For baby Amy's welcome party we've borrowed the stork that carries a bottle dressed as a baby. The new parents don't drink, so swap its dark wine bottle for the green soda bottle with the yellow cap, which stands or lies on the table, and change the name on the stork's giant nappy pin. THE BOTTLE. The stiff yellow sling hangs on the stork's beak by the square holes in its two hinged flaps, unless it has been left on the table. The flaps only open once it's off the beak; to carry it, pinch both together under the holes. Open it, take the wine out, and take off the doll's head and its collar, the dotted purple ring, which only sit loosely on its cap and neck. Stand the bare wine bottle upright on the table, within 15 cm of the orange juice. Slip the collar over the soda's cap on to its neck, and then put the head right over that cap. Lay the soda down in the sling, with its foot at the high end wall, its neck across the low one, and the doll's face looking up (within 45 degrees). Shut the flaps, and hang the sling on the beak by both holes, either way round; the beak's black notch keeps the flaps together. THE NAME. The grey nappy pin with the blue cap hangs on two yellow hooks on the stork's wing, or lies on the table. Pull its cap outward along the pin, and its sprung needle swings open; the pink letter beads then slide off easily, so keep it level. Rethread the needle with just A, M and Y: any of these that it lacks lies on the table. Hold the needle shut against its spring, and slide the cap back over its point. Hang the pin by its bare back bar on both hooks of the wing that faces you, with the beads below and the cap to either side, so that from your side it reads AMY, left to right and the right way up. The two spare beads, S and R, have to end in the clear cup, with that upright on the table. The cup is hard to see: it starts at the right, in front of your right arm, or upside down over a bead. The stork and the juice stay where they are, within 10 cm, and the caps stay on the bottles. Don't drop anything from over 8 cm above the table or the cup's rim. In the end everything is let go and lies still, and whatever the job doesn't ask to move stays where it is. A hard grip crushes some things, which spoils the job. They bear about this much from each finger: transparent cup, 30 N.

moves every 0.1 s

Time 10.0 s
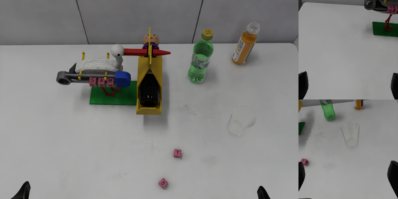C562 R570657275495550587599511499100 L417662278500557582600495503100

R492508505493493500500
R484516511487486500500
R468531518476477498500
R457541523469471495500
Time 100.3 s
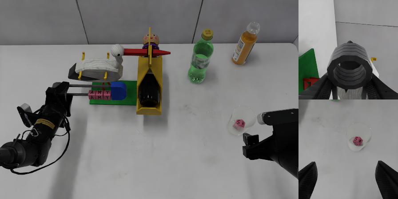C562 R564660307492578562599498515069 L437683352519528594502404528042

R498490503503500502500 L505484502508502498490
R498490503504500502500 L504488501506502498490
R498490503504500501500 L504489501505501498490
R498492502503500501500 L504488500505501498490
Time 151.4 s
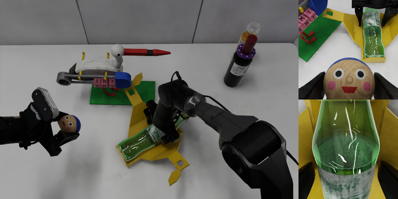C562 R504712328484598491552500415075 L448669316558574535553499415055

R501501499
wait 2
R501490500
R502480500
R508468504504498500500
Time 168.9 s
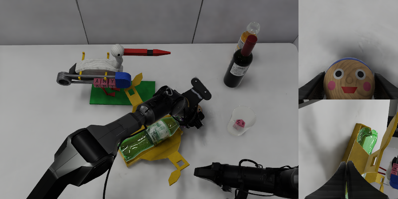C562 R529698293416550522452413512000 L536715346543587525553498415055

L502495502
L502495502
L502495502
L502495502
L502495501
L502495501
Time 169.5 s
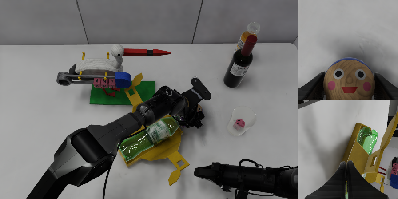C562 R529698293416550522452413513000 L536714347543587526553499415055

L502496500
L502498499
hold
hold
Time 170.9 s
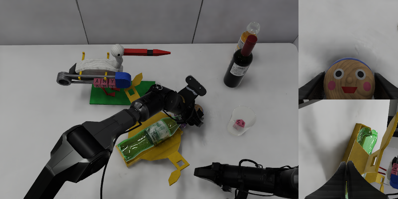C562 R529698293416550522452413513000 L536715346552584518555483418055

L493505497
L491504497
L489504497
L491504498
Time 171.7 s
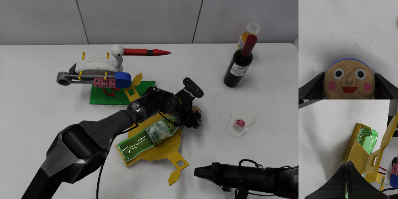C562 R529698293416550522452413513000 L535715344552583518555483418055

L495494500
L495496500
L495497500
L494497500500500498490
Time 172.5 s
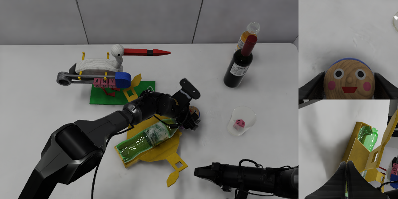C562 R529698293416550522452413513000 L533714343557580520554483417055

L495500501504499491490
L495501501504500490490
L495502501504500490490
L495503501503500494490
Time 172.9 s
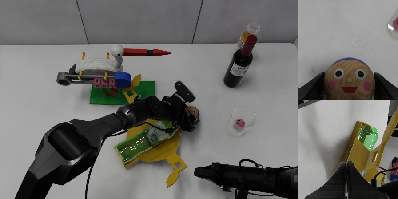C562 R529698293416550522452413513000 L533713343565572525551482416055

L496503501501499497490
L493503499
L490503497
L489503495
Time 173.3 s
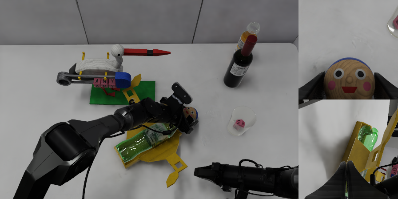C562 R529698293416550522452413513000 L531713342566571526552483416055

L488503495
L489503495
L490503496
L493503497
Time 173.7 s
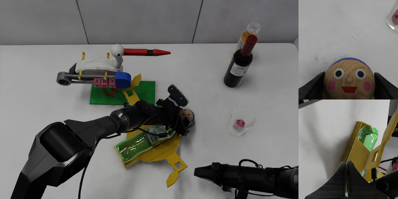C562 R529698293416550522452413513000 L529713341566570526552483416055

L494503498
L495503499
L496503500
L497503501
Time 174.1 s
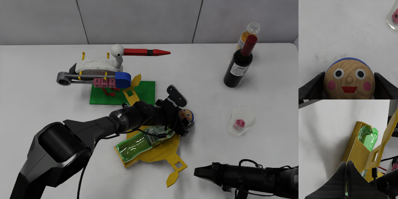C562 R529698293416550522452413513000 L528713341566570527552483416055

L497503501
L496503501
L497503500
L498503499
L498503499
L498503499
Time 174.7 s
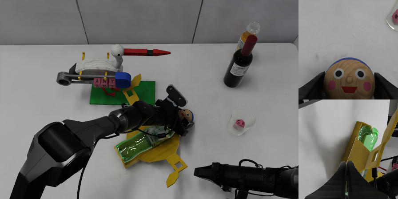C562 R529698293416550522452413513000 L528713341566570526552482417055

L499503499
L499502500
L499502500
L499502500
L499502500
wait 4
L500501500500500500517
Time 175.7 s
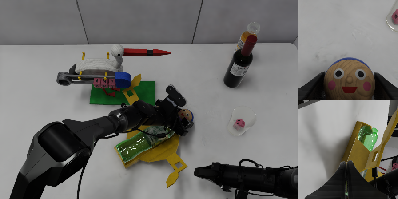C562 R529698293416550522452413513000 L528713341567570526552482417055

L500501500500500500517
L500501500500500500511
L501501498
L502500498
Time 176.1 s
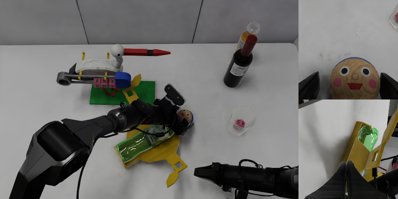C562 R529698293416550522452413513000 L527713342566570526553482417071

L502500498
R492500507500499501500 L496494495
R484500513500498501500 L491488493
R476505516 L481476489
R472509519 L475463488501499500500
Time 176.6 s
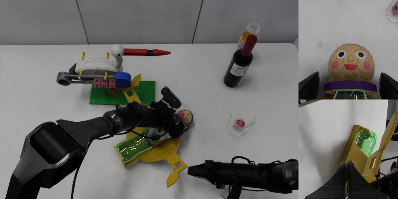C562 R524699295415549518453413513000 L522711338565572525553482417071

R474512516 L466450485505496502500
R478513514503501499500 L458444483508492505500
R485511512503501498500 L449452489514486507489
R490507510503501498500 L445461496519482507489
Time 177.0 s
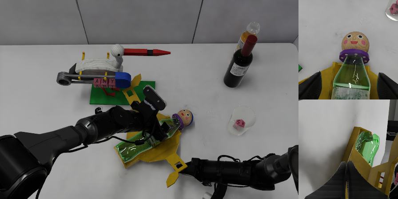C562 R517703297415549518453413513000 L510697333559573534559490420066

R491491514 L448476504520482506474
R494490513 L466485507516489499479
R493480516 L467488510518491495490
R490474519 L463490512520495487477
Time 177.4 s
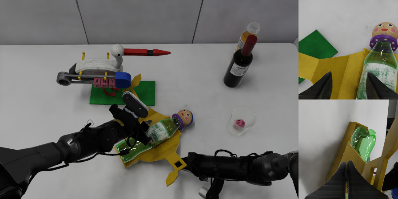C562 R515701300415549520453413514000 L494694333546570555571508430040

R487467522 L454490514523498481478
R484470527 L457500522520504474471
R482474530 L466508527515509470481
R479480534 L489519532509511475495
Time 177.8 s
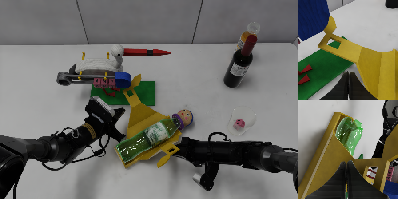C562 R511693307416550519451414514000 L478698340557547567573509432000

R478485537 L505525535505510481500
R480491533 L519517532504507488500
R483496529 L525506530504503492500
R488498521 L521497522503501495500
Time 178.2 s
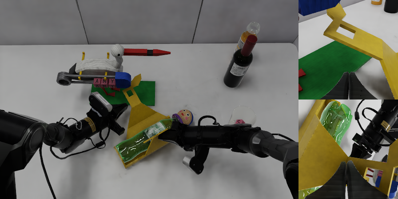C562 R505690317415550519452413513000 L479708350567538563569500427000

R491498516 L518494516503501496500
R504493508 L514481506502500497500
R515489501 L513468497
R529481495501503500500 L515459490
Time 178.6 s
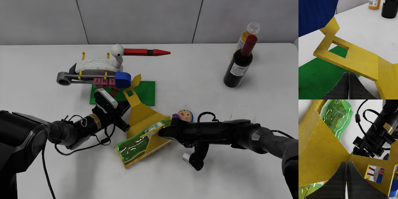C562 R505690319416551519451414513000 L483706352569536563567500426000

R538475489500506501500 L516455484501499497500
R536473492493521505500 L519462477501499497500
R530475498487535508500 L523465473502500496500
R529477503483545512500 L526471469502500496500
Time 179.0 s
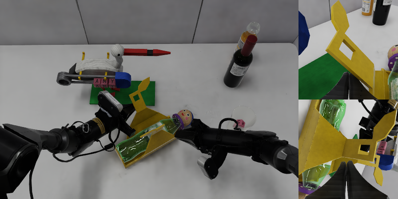C562 R517682316420549535461414532000 L489696343568538563568499427000

R531478508481550514500 L527476467503500497500
R534478507481550516514 L524482471503500497500
R536479506481550518510 L521486476503500497500
R540479503480549520521 L516488484503500497500
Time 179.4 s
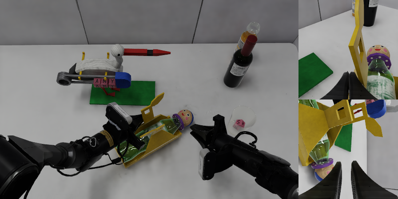C562 R528675317440548564501420560014 L495694333568538563569499427000

R543480501480549522515 L513488489503501497500
R545480498478547524524 L501484490504501497500
R546480495477546524518 L491480488504501497500
R545478491476545526525 L479479479504502496514
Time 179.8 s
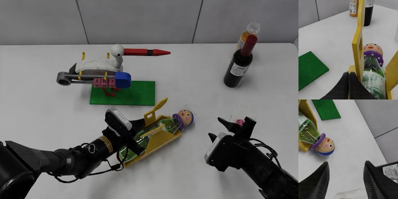C562 R542670317467554578552442562045 L493692328568538563568499427002

R543474488476543527518 L470479473504504496506
R541473484475541528520 L484486474506511493540
R541473481475540529513 L502492476507517490540
R534477480478534525506 L515492488507516489540
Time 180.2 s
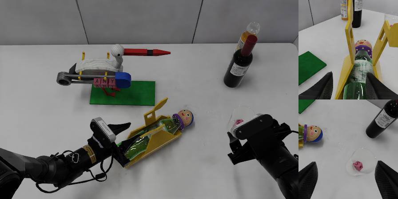C562 R556664314485566574587473542069 L487690321574533558562501421039

R526480481481529522500 L519493496505513491540
R517484485487520515500 L513493501503507493535
R511486489492514511500 L509491504503503495519
R505490493496507507500 L505491504502501496505
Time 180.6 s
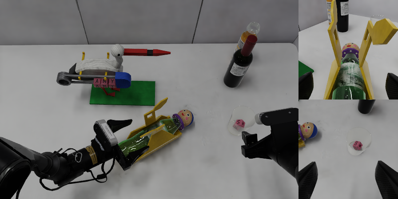C562 R563660309492576564598496518069 L491691319582528550553499415087

R501492496499503504500 L504491505502500496500
R499493497 L504491505502500496500
R498492498 L504491505502500496500
R498492498 L503493504502500497500
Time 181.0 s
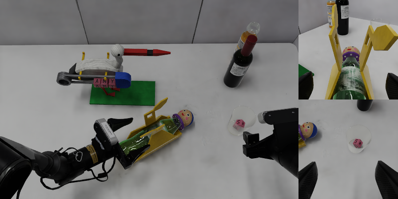C562 R564659308492577563599499514069 L492690319582525551553499415087

R498492498 L502496502
R498493499 L501498501
R498496499
R498498499
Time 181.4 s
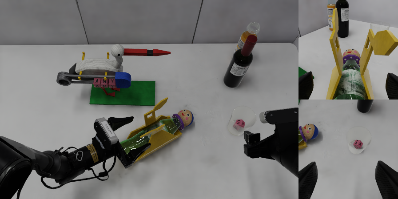C562 R564658308491576564599499514069 L492689320583524551553499415087

hold
hold
hold
hold
L511502506
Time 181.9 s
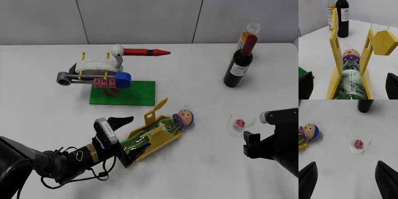C562 R564658308491576564599499514069 L492689320583523551552500415087

L522505512
L525506514
L523508513
L515507509
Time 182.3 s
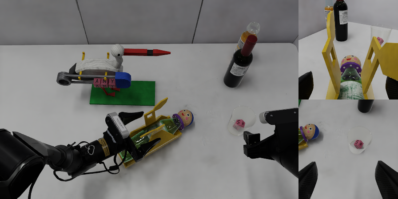C562 R564658308491576564599500514069 L500690325584522550552500414087

L511506506
L505505503
L503504501
L501503500
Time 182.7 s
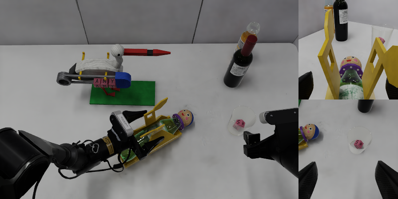C562 R564658308491576564599500514069 L502691326583523550552500414087

L501503500
L500502500499500501460
L500502500499500501460
L500502500499500501460
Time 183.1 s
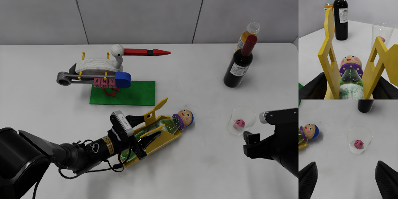C562 R564658308491576564599500514069 L502691326583523550552500414047

L500501500499500500460
L500500500500500500460
L500499500500500500477
L500498501501500499493
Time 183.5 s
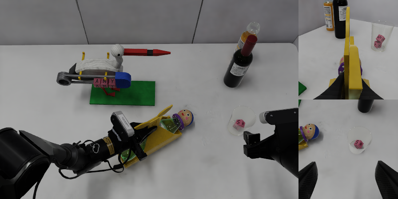C562 R564658308491576564599500514069 L502692326583525550552499414008

L500498501500500499492
L500498501500500499492
L500498501
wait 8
L501491500501500499492
L501483501502500498492
L504474506501496498492
L506466510502494498492
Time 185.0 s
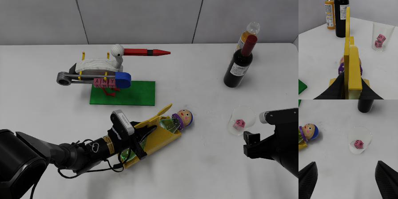C562 R564658308491576564599500514069 L502691326582527551553498415009

L515460525503484498492
L523455540505475496492
L527451550507469495492
L527446554509467495492
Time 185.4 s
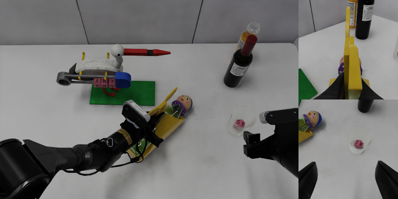C562 R564658308491576564599500514069 L508688337564533569574498432009

L525444553510467495492
L523444551509467496492
L519444553508464496492
L517443556508462497492
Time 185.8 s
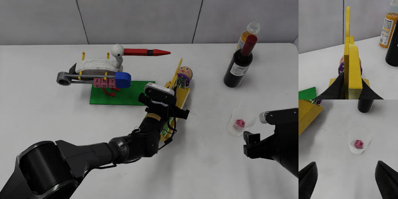C562 R564658308491576564599500514069 L517682354535531589593498464009

L510445550507465499492
L502446543507469500492
L494453525506480501492
L491459511506490501492
